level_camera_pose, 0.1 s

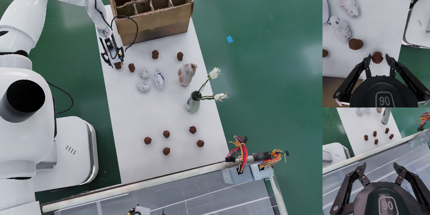R -40 995 -146, 20 85 48, 98 -13 -17, 95. L -257 1294 583, 8 96 -26, -94 -1 -34, 54. Camera 1333, 0 97 24, 100 0 0
R490749214520585548598487483095 L436824396508596474406499466054

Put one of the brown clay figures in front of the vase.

R490749214520586548598487483094 L436825395509596474406499466055
